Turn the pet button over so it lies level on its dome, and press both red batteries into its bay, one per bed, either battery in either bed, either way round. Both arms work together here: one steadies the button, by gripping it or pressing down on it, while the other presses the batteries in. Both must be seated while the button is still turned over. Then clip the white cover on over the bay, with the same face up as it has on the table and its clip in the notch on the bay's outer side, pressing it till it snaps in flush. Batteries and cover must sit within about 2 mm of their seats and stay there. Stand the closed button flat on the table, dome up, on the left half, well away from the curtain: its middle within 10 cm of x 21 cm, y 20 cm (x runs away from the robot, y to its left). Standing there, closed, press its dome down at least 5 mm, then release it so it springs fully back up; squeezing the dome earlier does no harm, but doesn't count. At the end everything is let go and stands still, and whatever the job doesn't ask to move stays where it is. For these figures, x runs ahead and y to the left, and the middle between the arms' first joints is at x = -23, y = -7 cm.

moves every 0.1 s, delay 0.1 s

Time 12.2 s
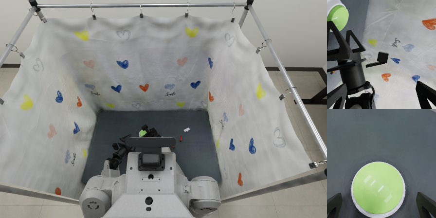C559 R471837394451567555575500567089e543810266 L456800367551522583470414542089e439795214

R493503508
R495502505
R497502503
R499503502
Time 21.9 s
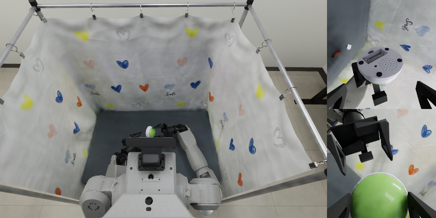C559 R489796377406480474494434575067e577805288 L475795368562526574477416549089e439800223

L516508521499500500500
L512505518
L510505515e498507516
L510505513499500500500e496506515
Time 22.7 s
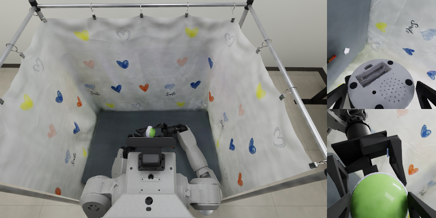C559 R489796377405480474494434575067e577805288 L483799379563528573477417551089e441804233

L504503505
L505503506e497503507
L506503507e497503508
L503501505
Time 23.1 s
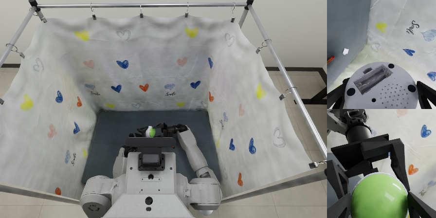C559 R489796377405480474494434575067e577805288 L485799380563527573477417551089e441804235

L500501502
hold
L499501501499500500460
L499501501500500500460
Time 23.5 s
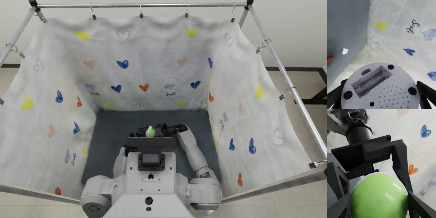C559 R489795377405480475494434575067e577805288 L486800381563528573477417551085e441805236

L500501501500500500460
L500501501500500500460
L500501501500500500460
hold
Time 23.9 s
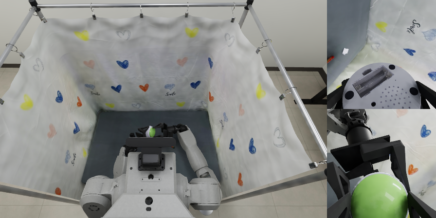C559 R489795377405480475494434575067e577805288 L486800381563527573477417551085e441805236

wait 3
R500500500501500500517
R500500500501500500517
R500500500501500500515
L500498499
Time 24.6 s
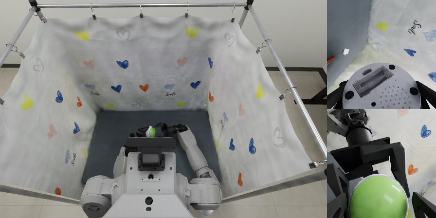C559 R489796377405480474494434574081e577805288 L486801381563528572477418552085e441805236

L500497499
L500497500
hold
R514503505499501500500
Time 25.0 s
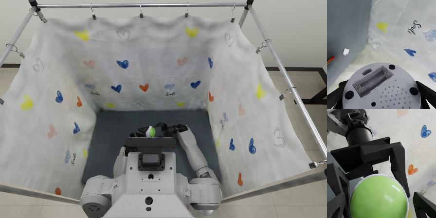C559 R489796377405480474494433574081e578805288 L486800381563528573477418552085e441805236

R528506509
R530508510499502498500
R523512506495507494460 L498505503505502507490
R515511499490510493460 L496509507510504513490
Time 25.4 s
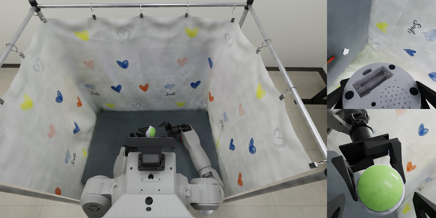C559 R499798380404482479495435576068e582804286 L485800381562528573479416549085e438805237

R510513492488512493470 L494512508513506516490
R507519488487512491491 L496514508512507515490
R508516490487513491500 L496514508512507515490
R510512492488513492500e504500463 L496512509512506515490
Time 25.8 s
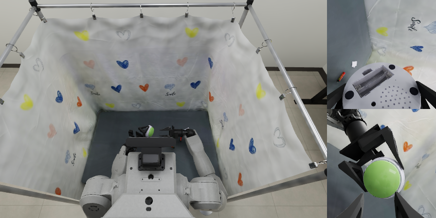C559 R503802378400492502506451587037e585804273 L482806385562528573506405532085e429805241

R511513493488513492500e503499464 L496512509512506515490
R508513493487514492500 L496512509512506515490
R507514491487513491500 L496513509513506515490
R508513490488513491500 L495513509512506515490e480499511
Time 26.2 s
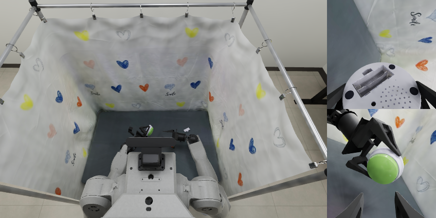C559 R505806377402504520517464592037e587803262 L481809389561527574525404514085e421805244

R510513493488513491500 L495514508512506515490e480498511
R511513493488513492500 L495512509512505514490
R508513493487514492500 L496512509512505515490
R508512493487514492500 L493512510512505515490
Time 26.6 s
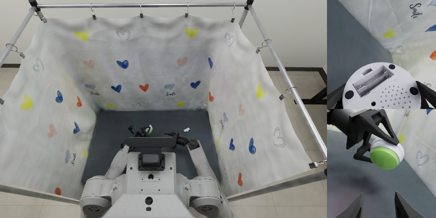C559 R510811375409521536532477592037e588801251 L479814392562527574545411496085e412804249

R509512492488513492500 L493512511513505515490
R511513492488513492500 L493512511513505515490
R513516491488514492500 L494512510512505515490
R514518490488514492500 L493512510512505515490
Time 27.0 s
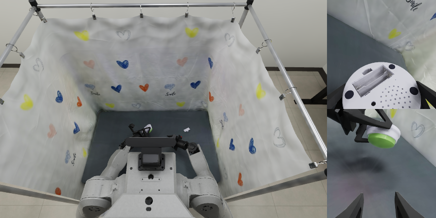C559 R515817373423540549549489586037e587799242 L477819396561527574563427474085e402802256

R516522488488513492500 L493512511512505515490
R518523488488513492500 L493512511513505516490
R521525487488514491500 L493511511513505515490
R522526486488514491500 L493511511512505515490
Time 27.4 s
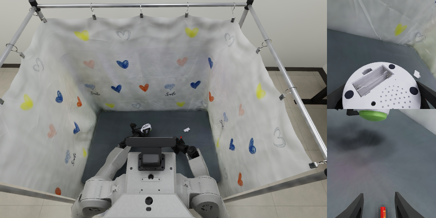C559 R523826368439558554564496576037e584798234 L475823400561526574574448457085e395800262

R522527485487514492500 L493511511512505515490
R522528485487514492500 L493510511513505515490
R506526499493508496500 L493511511513505515490
R490523510 L493511511512505514490
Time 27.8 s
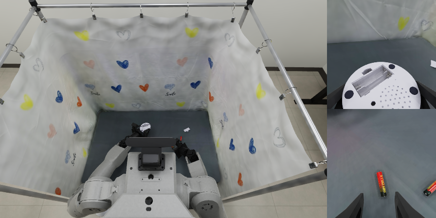C559 R529835364452570554575500566037e580798231 L474827403561526575578471445085e391798267

R490515512 L495507508507503509490e497499507
R497504508 L495506508508503509490e498499507
R501499503 L495508508511504512490
R502501501 L498515505508504509490
